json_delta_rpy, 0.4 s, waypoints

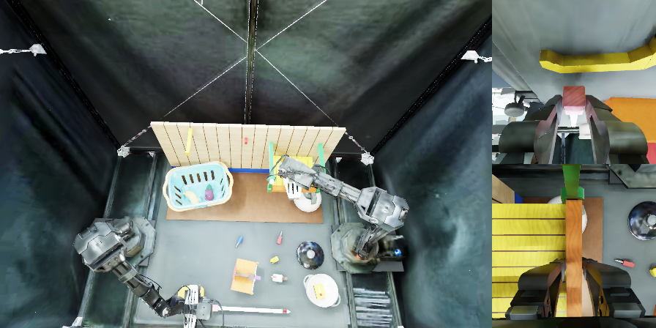R 189 -196 197, 0 -33 -94, -100 0 0, 20. L -238 115 32, 0 -66 -75, 100 -2 2, 22. Camera -216 12 1228, 44 -1 -90, 2 -100 2

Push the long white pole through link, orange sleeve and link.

{"right": {"position": {"x": -0.3, "y": -0.2, "z": 0.0}, "rotation": {"roll": -0.1, "pitch": 0.0, "yaw": 0.0}, "grip": 0.00}, "left": {"position": {"x": 56.6, "y": -13.3, "z": 111.0}, "rotation": {"roll": -12.2, "pitch": 10.0, "yaw": -14.8}, "grip": 0.00}}
